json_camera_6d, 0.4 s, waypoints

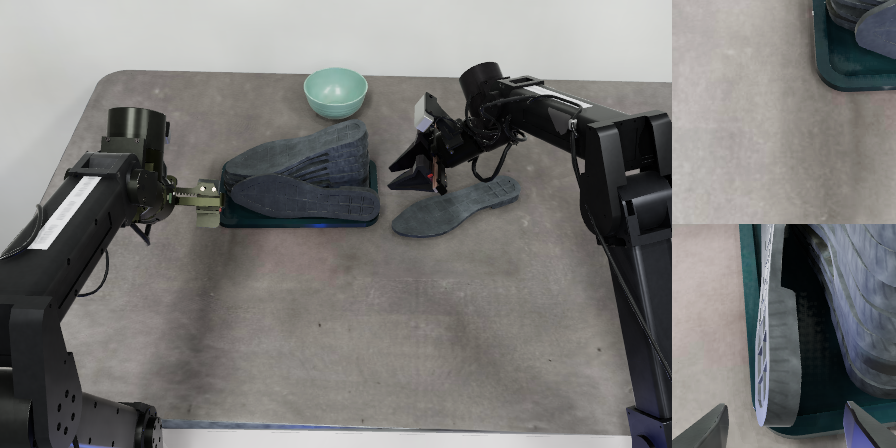R 95 -74 1068, -78 41 47, 11 -65 75, 41. L -227 -24 919, -3 6 100, 100 4 3, 86. Camera 822, 0 -68 -73
{"right": {"position": [0.095, -0.074, 1.068], "rotation": [-0.611, -0.640, -0.466, 0.108, -0.650, 0.752], "gripper": 0.041}, "left": {"position": [-0.227, -0.024, 0.919], "rotation": [0.041, -0.997, 0.059, 0.999, 0.043, 0.026], "gripper": 0.086}}

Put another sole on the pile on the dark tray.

{"right": {"position": [0.088, -0.063, 1.080], "rotation": [-0.607, -0.645, -0.465, 0.065, -0.623, 0.779], "gripper": 0.040}, "left": {"position": [-0.224, -0.026, 0.918], "rotation": [0.040, -0.998, 0.049, 0.999, 0.041, 0.012], "gripper": 0.087}}
